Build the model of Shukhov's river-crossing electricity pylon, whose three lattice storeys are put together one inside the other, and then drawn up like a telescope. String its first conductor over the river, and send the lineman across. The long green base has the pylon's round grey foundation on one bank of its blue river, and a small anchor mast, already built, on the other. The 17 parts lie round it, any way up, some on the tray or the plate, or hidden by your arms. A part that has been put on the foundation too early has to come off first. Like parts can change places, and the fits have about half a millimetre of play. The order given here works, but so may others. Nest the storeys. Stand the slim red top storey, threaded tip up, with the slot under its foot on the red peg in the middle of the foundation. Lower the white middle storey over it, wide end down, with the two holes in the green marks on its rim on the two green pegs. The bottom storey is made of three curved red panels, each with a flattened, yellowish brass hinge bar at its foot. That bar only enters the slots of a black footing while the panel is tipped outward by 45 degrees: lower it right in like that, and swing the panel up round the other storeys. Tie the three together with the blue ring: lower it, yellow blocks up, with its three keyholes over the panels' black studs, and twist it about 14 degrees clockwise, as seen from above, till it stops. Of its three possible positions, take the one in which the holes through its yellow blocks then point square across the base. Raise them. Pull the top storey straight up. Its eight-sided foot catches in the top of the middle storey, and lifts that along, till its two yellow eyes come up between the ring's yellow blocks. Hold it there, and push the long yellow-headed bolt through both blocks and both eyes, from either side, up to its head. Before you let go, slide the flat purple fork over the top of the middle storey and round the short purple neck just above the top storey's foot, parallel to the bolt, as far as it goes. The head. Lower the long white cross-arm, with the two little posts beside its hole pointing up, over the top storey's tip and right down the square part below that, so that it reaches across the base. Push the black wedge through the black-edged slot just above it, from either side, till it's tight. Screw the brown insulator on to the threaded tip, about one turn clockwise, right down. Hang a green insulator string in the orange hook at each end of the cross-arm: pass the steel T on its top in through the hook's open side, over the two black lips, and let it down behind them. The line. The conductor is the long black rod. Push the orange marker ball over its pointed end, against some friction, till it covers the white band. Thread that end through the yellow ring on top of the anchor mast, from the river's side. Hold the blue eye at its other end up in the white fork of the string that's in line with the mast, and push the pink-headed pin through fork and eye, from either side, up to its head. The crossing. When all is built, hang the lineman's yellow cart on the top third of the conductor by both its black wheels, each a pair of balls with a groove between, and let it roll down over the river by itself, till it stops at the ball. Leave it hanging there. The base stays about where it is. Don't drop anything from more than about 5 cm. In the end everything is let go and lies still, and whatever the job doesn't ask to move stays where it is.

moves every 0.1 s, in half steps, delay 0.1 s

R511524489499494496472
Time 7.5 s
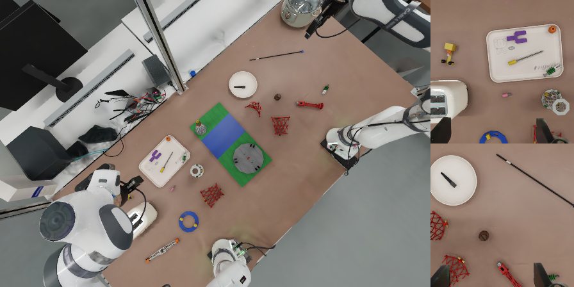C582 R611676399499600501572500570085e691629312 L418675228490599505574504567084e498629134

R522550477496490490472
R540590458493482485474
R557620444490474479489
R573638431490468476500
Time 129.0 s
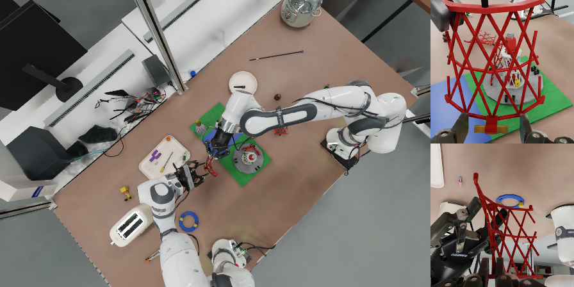C582 R495714257461554425590507458009e640661305 L489739248579553532533507406054e495634148

R503496494 L459472482
R501496496 L449462478
R503498497 L443454473
R503498497 L437448470
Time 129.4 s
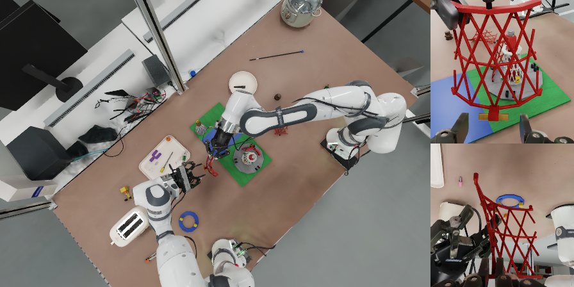C582 R495714257461554425590507458009e640661305 L482736246578554532534507406054e494634147

R503498497 L440450473
R503498497 L446454475
R503496497 L466470484
R503498497 L484482490
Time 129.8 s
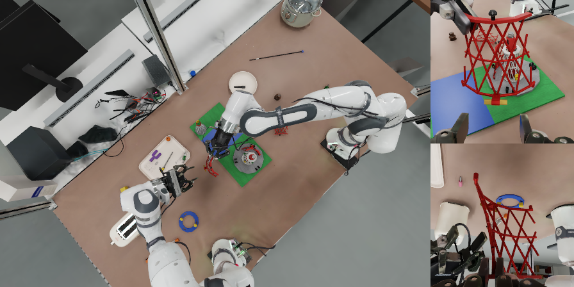C582 R495714257461554425590507458009e640661305 L473730242578553533534508406054e492633145

R503498497 L497490494
R503498497 L501494496
R503498497 L501494496
L501494496
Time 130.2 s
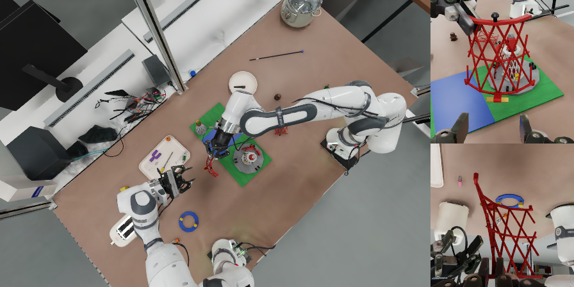C582 R495714257461554425590507458009e640661305 L473729242578553533534508406054e492633145

L500496497
hold
hold
hold
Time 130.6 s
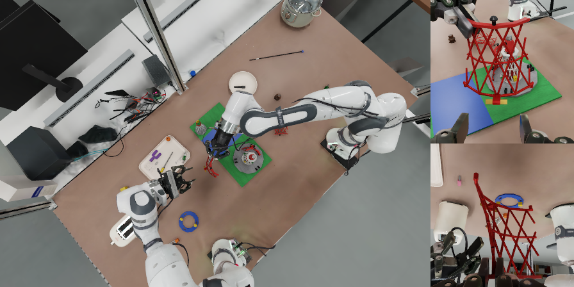C582 R496713256461553425590507458009e640660305 L473728241579553532533507406054e492633145

hold
L500504503
L500504503
L500504503
L500504503
L500504503
L500504503
L500504503
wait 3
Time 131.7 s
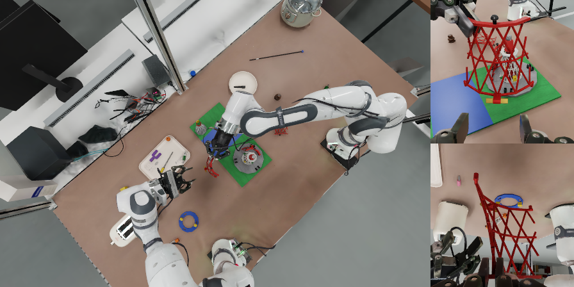C582 R496713256461554425591507458009e640660305 L473729241579553531533507406054e492633145

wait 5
R514518505503500489492
R527538509504502476492
R551570519508506455492
R568594527513510440492
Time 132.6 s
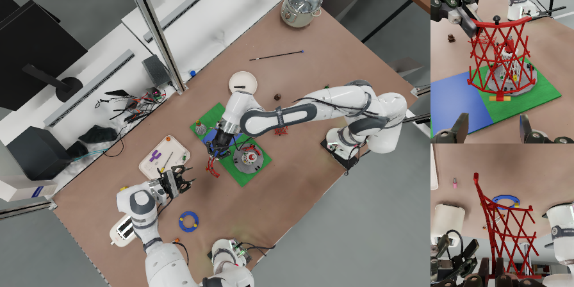C582 R499717257465555424591500458009e640660306 L473729242579553531533507406054e492634145

R581614534519514429492
R588624533521514423492
R590626531523514419492
R587626531523514419492
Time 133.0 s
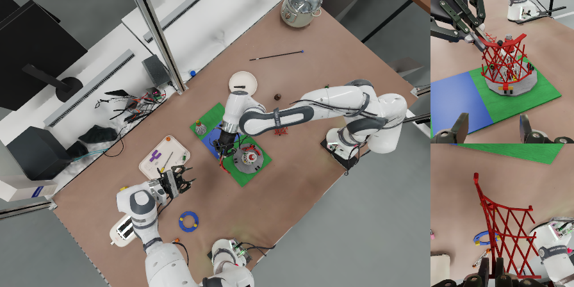C582 R513733261485569429583470454009e639661306 L473729242579553531533507406054e492634145

R567622529522514432492
R548620525520512442492
R519606518518508462492
R499594513514504477492
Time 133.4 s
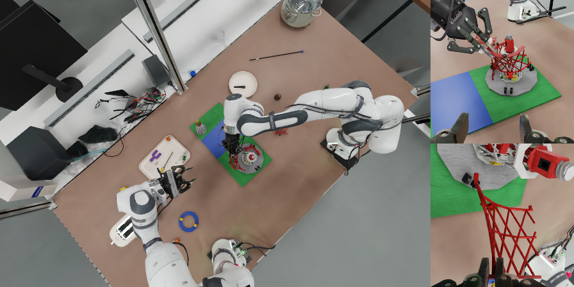C582 R525748264505574433568448448009e637664306 L473729242579553531533507406054e492634145

R485564507513502487492
R480542506513502493492
R479524507513502496492
R482516507513502496492
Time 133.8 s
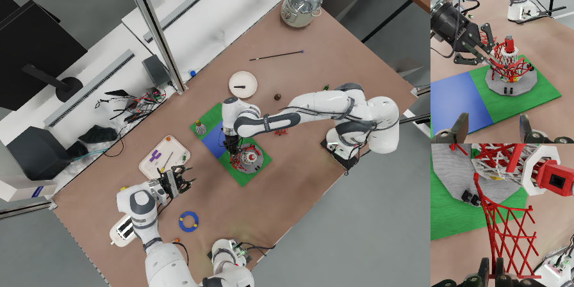C582 R525754264507574433566446448009e635668306 L473729242579553531533507406054e492634145

R482516507513502496492
R483518509513502496492
R482514505510500498492
R480506503506500500492
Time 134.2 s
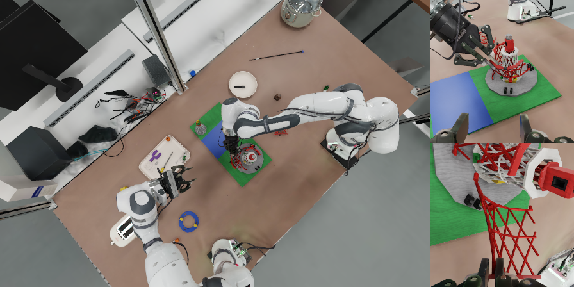C582 R526756265508576436564447445009e634669305 L473729242579553531533507406054e492634145

R480496503
R485490504
R492488506
R497490503
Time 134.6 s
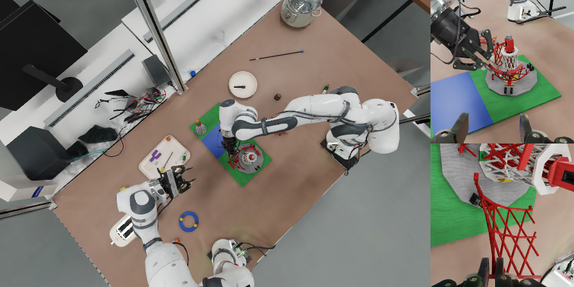C582 R523756265508577437565448444009e633671304 L473729242579553531533507406054e492634145

R501494501
R504498499
R506500500
R506500500
R506500500
R506500500
R506500500
R506500500
R506500500
R504500499
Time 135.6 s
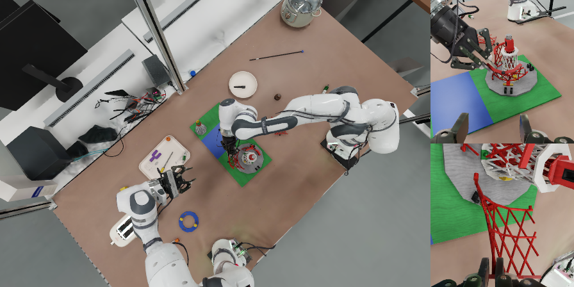C582 R523756265508577437565448444009e633672304 L473729242579553531533507406054e492634145

R504498499
R503496497
R501496499
R501494499
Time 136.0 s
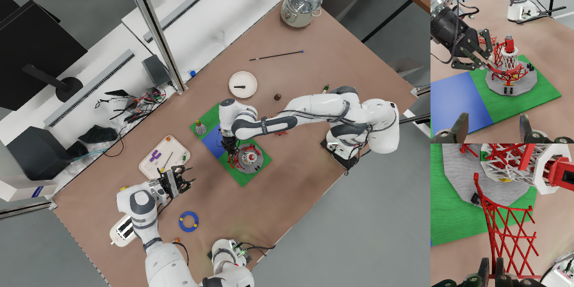C582 R523756265508577437564447444009e633672304 L473729242579553531533507406054e492634145

R500496500
hold
hold
hold
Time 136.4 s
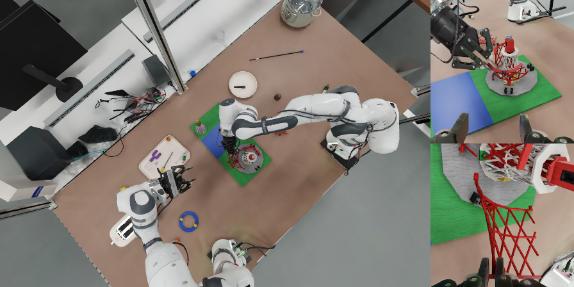C582 R523756265508577436564447445009e633671304 L473729242579553532533507406054e492634145

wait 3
R499506501
R499510501
R500514503
R500516503
